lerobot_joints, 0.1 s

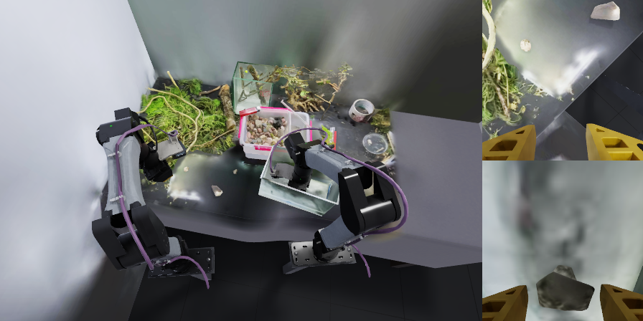R joints 13 91 49 -50 3 -52, 230 -187 35, -4 -7 -100, 91 -41 0, 46. L joints 15 83 77 -81 14 75, 252 258 190, 11 -22 -97, -87 -49 1, 32. Camera -104 45 891, 47 -3 -88, -7 -100 0
{"right_j1.pos": 13.3, "right_j2.pos": 91.3, "right_j3.pos": 48.7, "right_j4.pos": -50.5, "right_j5.pos": 3.3, "right_j6.pos": -52.1, "right_grip.pos": 50, "left_j1.pos": 14.7, "left_j2.pos": 83.2, "left_j3.pos": 76.8, "left_j4.pos": -80.7, "left_j5.pos": 13.5, "left_j6.pos": 74.9, "left_grip.pos": 34}

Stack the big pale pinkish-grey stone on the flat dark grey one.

{"right_j1.pos": 13.0, "right_j2.pos": 89.3, "right_j3.pos": 50.9, "right_j4.pos": -54.5, "right_j5.pos": 3.2, "right_j6.pos": -52.4, "right_grip.pos": 50, "left_j1.pos": 14.7, "left_j2.pos": 83.2, "left_j3.pos": 76.8, "left_j4.pos": -80.7, "left_j5.pos": 13.5, "left_j6.pos": 74.9, "left_grip.pos": 33}
